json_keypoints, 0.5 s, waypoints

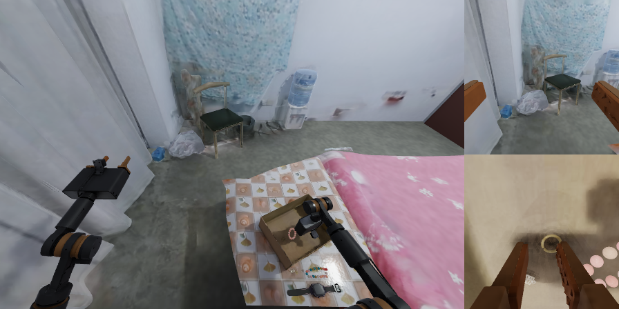R 540 -374 24, -1 0 -100, -39 92 0, 19. L 629 420 462, 100 -1 1, -1 -100 0, 72. Base. Camera 228 -1 875, 72 0 -69, 0 -100 0
{"right": {"points": [541.9, -374.2, 144.3, 548.0, -392.3, 24.2, 532.7, -356.5, 24.4]}, "left": {"points": [509.3, 420.8, 461.0, 629.0, 374.1, 462.5, 629.6, 466.1, 462.4]}, "base": [0.0, 0.0, 0.000]}

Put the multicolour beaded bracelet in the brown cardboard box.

{"right": {"points": [542.6, -374.1, 153.0, 550.3, -396.1, 32.9, 531.7, -352.3, 33.1]}, "left": {"points": [509.5, 420.7, 461.0, 629.1, 373.9, 462.4, 629.7, 465.9, 462.4]}, "base": [0.0, 0.0, -0.001]}
